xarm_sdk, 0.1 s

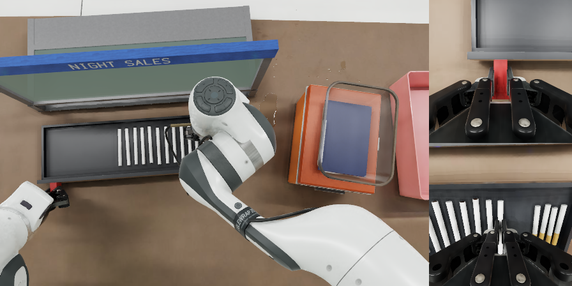R 588 12 31, -3 1 -100, 6 -100 -1, 6. L 449 401 44, 34 3 -94, 8 -100 0, 18. Camera 446 18 877, 15 -2 -99, 0 -100 2
right.set_servo_cartesian([588.4, 12.1, 30.6, -179.3, 1.6, 3.5])
right.set_gripper_position(63)
left.set_servo_cartesian([449.1, 400.9, 44.5, 179.9, -20.0, 4.7])
left.set_gripper_position(170)

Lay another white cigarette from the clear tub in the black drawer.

right.set_servo_cartesian([590.9, 7.1, 34.6, -179.9, 0.2, 4.4])
right.set_gripper_position(3)
left.set_servo_cartesian([449.0, 400.9, 44.4, 179.9, -20.0, 4.7])
left.set_gripper_position(0)
